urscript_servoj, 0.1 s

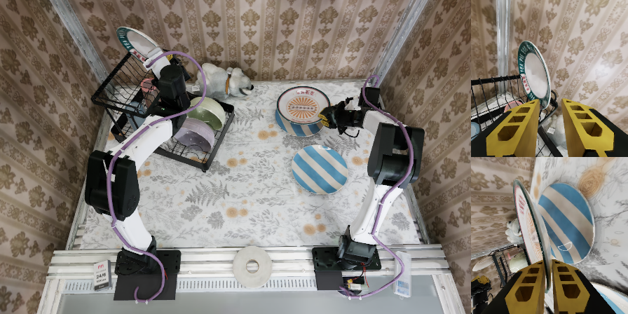R joints -12 117 78 -16 -45 45, 491 -294 92, 54 61 -59, -42 -42 -81, 6. L joints -19 101 78 22 -39 -21, 535 236 335, 94 34 -3, 33 -88 35, 30. Camera -162 8 948, 50 2 -87, -1 -100 -3
servoj([-0.2176, 2.0389, 1.3561, -0.2824, -0.7937, 0.7799]) # right
rq_move(240) # right
servoj([-0.3251, 1.7638, 1.3619, 0.3782, -0.6791, -0.3654]) # left
rq_move(177) # left

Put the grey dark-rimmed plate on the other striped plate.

servoj([-0.2183, 2.0299, 1.3577, -0.2856, -0.7999, 0.7794]) # right
rq_move(255) # right
servoj([-0.3243, 1.7713, 1.3638, 0.3116, -0.6612, -0.3627]) # left
rq_move(179) # left
